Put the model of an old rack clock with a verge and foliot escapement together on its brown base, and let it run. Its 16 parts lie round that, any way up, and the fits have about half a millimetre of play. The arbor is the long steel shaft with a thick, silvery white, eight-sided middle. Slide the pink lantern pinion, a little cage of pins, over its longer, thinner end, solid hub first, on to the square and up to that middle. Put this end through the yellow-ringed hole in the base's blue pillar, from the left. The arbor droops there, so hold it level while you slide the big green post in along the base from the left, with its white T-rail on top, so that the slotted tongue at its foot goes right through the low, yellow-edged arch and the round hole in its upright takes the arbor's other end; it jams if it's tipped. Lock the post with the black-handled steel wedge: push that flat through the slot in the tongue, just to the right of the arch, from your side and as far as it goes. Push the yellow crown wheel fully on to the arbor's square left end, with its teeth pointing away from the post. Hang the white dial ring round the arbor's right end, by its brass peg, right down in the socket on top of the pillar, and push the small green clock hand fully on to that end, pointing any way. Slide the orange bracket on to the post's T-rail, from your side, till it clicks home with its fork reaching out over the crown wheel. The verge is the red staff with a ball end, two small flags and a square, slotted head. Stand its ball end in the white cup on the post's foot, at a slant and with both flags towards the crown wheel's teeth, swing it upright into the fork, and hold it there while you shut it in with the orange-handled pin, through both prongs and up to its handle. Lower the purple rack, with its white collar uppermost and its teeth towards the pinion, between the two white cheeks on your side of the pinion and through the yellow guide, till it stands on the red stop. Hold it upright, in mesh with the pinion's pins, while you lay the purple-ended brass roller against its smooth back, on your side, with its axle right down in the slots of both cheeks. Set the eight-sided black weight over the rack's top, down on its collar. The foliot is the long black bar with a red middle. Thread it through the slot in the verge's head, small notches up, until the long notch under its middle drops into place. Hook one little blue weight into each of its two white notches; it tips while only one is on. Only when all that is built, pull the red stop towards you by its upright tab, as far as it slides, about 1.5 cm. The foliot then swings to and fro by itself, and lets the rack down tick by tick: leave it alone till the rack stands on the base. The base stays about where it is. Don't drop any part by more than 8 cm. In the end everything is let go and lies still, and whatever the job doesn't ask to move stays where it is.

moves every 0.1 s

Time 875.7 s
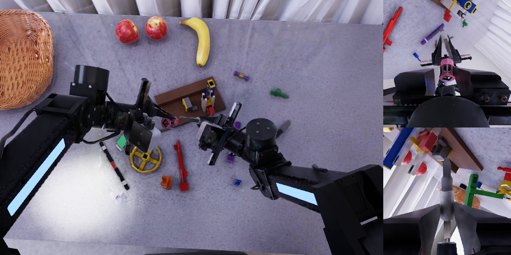C570 R508661315427534559463553424018 L493643305586550508532434568025

R505491502526492498490 L513502490504505497490
R507499500516496498490 L506495496502503497490
R504500499508498499490 L502492499501502498490
R500498498505498500490 L502492498
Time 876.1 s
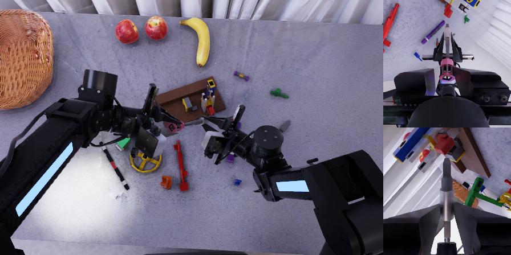C570 R511662316426526561467566432018 L496644304587549507534432565025

R498495499504498501490 L501493497
R498496499503498501490 L501494498
R498497498 L501494498
R498497498 L501495499
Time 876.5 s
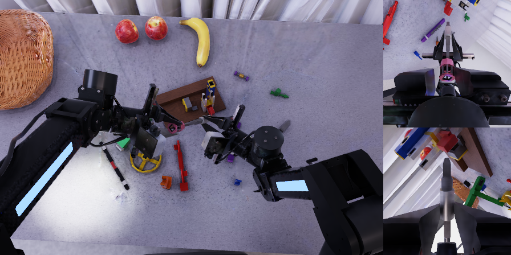C570 R510661316425525561468567433018 L496644304587548505533432566025

R499498499 L501496499
L500497500
hold
hold
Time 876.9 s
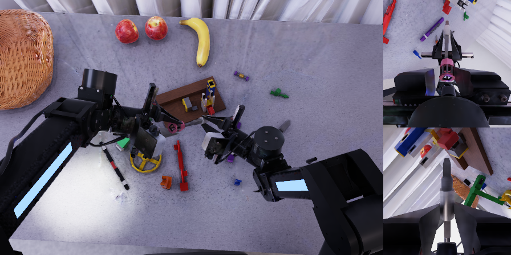C570 R510661316424523561468568434018 L496643303588548505533432565025

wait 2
L502502501501499498490
L503503502502499497490
L504505503
L505505504
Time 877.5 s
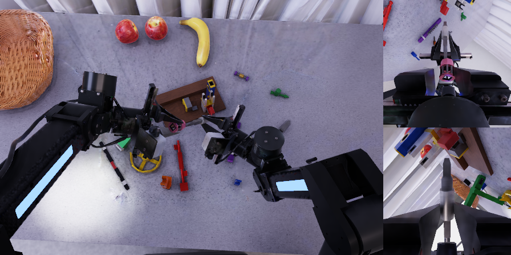C570 R510661316424523561468568434018 L497643304589545508531429564025

L504506503
L504508502
L504509502
L504510503
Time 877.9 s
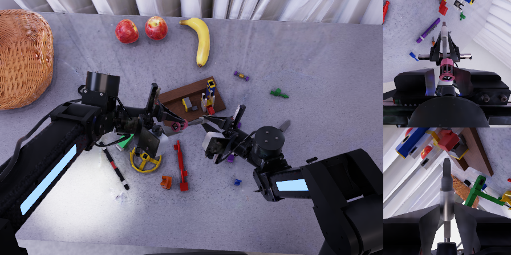C570 R510661316425524561468568434018 L498644305589545507530429564025

L505510504
R499499499 L505510505
L504509505
L504509505
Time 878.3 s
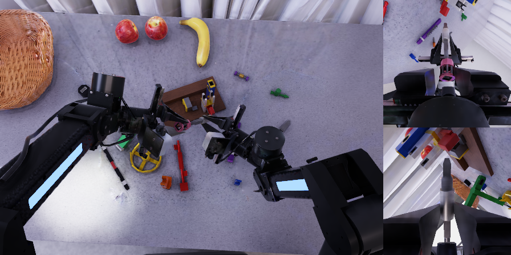C570 R510661316424523561468568434018 L500646306589544507530429564025

L504509506
L504508506
L504508506
L504509506
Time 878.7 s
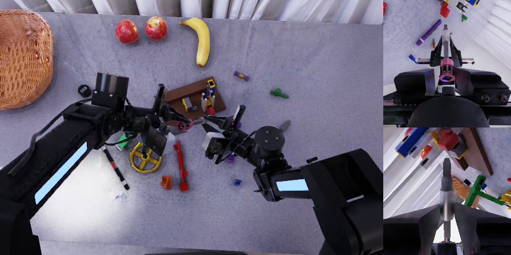C570 R510661316424523561468568434018 L501648307589544506530430564025

L504508506
L504508506
L504509507
L505509507
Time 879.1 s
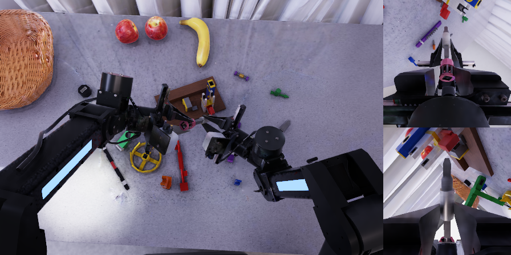C570 R511661316424523561468568434018 L503650308589544506530430564025

L504508507
L504509507
L504508506
L504509507
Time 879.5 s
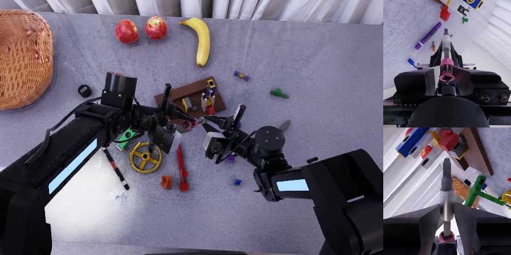C570 R511661316425524561468568434018 L504652309589544506530430564025

L504509507
L504509507
R497498498 L504509507
R496498498 L505510507
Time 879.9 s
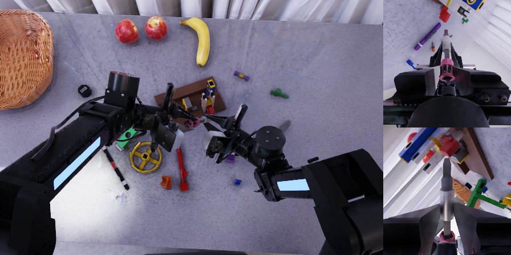C570 R512661316426525563467567434018 L505653310590544506530430565025

R495497497 L505511507
R494496496501497501490 L505511507501498502490
R493496496501496501490 L506513507501498503490
R492495495501495502490 L506513508502498503490
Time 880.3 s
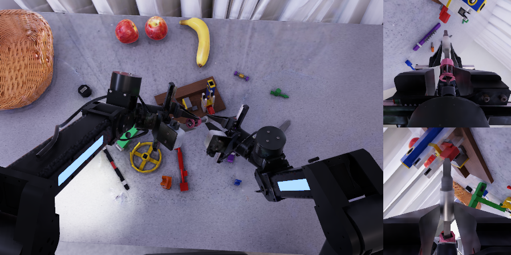C570 R513663317428526564466567434018 L507654310590542505529430566025

R491494495502495502490 L506513508503499503490
R490493495502494502490 L505512507503499504490
R488492494502494503490 L500500500500500500490
R487492493502493503490 L500500500
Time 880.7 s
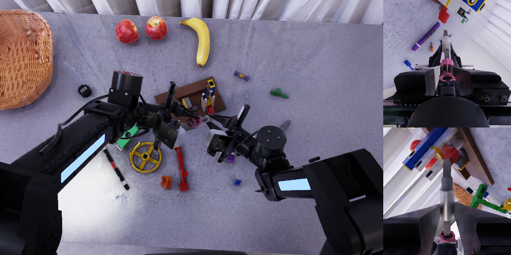C570 R514662317429526565465567435018 L507654311591541505528430566025

R488492493502493503490
R490494494501494502490 L502504501
R490495494501494502490 L503504501
R490495494501494502490 L503504501
R491495494501495502490 L504506502
R491495494501495502490 L506508503502501502490
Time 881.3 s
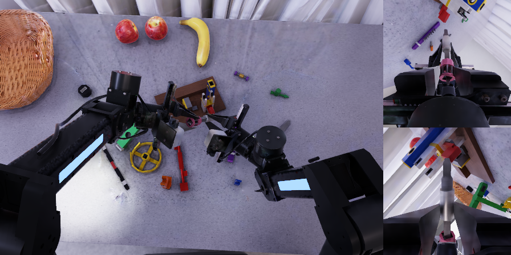C570 R513662317428526565465567435018 L507653311591541504528431567025

R491495494501495502490 L507509505502501503490
R490495494501494502490 L508511505503501504490
R489495493501494502490 L508512505503501504490
R488494492502493502490 L509514505503501505490
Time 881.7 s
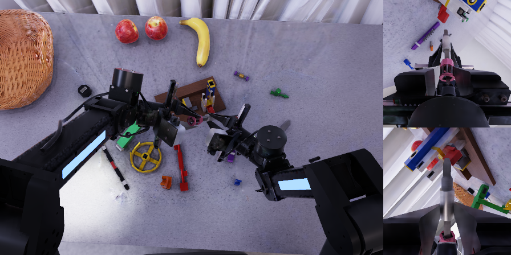C570 R514663318430527566464567435018 L508654312591541503529431566025

R487494491502493502490 L509515505503501505490
R486493491502492502490 L509515505504500505490
R484492490502491503490 L509516505504500505490
R483491490503490503490 L510516507504501506490
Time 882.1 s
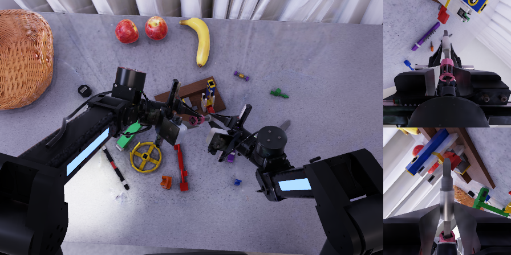C570 R516664318432528568463567435018 L509655312591541501530431566025

R482490490503490503490 L510516506504500506490
R480489489503489503490 L509517506504500506490
R479489488503488504490 L509518506505500506490
R479488488504488504490 L510518506505500506490
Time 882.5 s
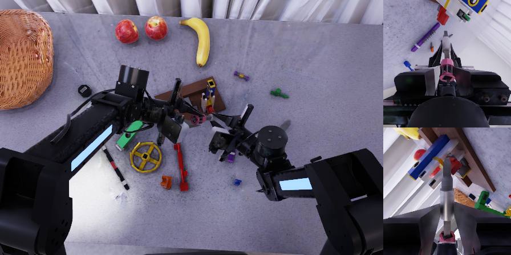C570 R517664319433529569462566435018 L510655313591542500531432566025

R477487488504487504490 L510517506505499506490
R476486487504487504490 L510518506505499506490
R476486487505487504490 L510519507505499506490
R475485487505486505490 L511519507505499506490
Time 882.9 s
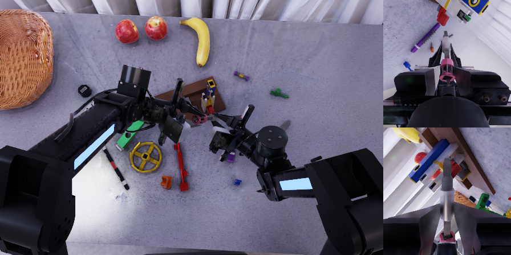C570 R518665319435531569462566435018 L511656313591541499532432566025

R474484486505485505490 L511519507505499506490
R473483486505485506490 L509518507505499506490
R472482486505485506490 L508517506505498506490
R471481485506484506490 L508516506506498506490
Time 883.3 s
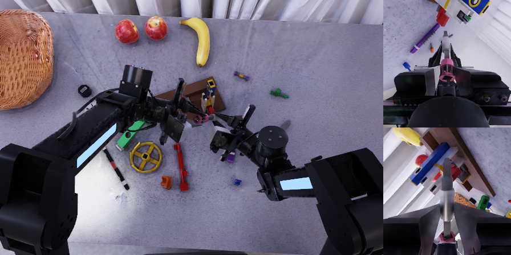C570 R519666319436531570462566435018 L511657314591541499531432566025

R471481485506484506490 L507516506506498507490
R470481485506484506490 L507517506505498507490
R470481485506484506490 L507517506505498507490
R470481485506484506490 L507516506505498507490
R470481485506484506490 L507516506505498507490
R470481485506484506490 L507513505504499505490
R470481485506484506490 L506511503503500504490
R470482485505484506490 L506508502501501502490
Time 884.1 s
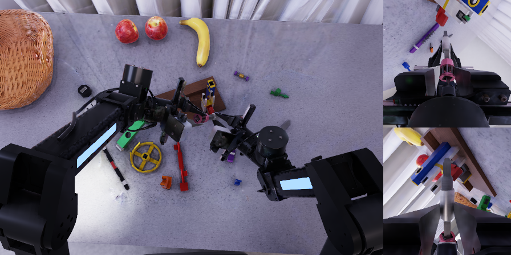C570 R519665320436531570461566436018 L511656314591541499531432566025

R470483484505484506490 L506508501
R470483484505483505490 L507512502502502503490
R471484484505484505490 L510515504503502504490
R471484484505484505490 L510516504504502504490
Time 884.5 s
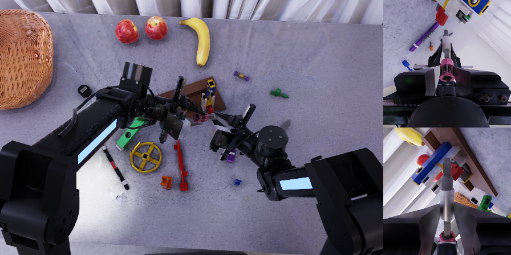C570 R519665320436531571460566436018 L511656314592540496532433567025

R470484483505483505490 L511517504504501505490
R470483483505482505490 L513519505505501506490
R469483483505482505490 L513519505505501506490
R467482482505482506490 L513520505506501506490
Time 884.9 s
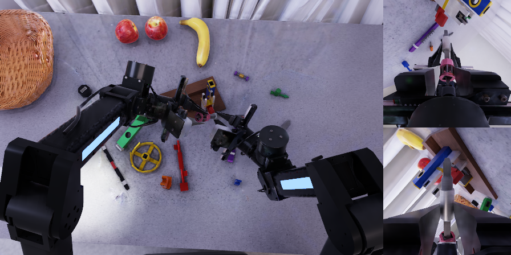C570 R520666320438532572460566436018 L512657315592539495532433567025

R466481482506481506490 L514521505506502507490
R465480481506480506490 L513521505506501507490
R463480480506479507490 L513522504506501507490
R462479480506479507490 L514522505506501507490
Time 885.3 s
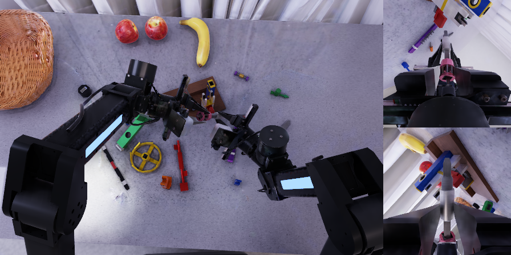C570 R521667321440533573459566437018 L513658316592539493533433566025

R461478479507478507490 L515523505506501507490
R460478479507477507490 L515524505506500507490
R458477478507476508490 L515524505506500507490
R457476478508476508490 L515525506506499507490
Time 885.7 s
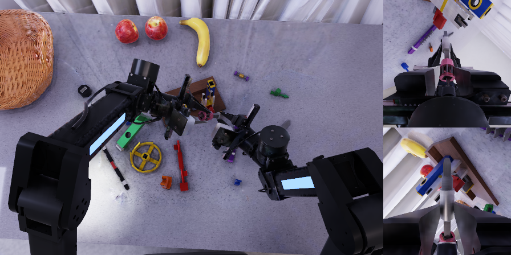C570 R523668321442534574458565437018 L515659316592538492534433566025

R456475478508476508490 L515525506507499508490
R455473478508476508490 L515525506507499508490
R454473478508475509490 L514524505508499508490
R454473477508474509490 L513524505508499508490
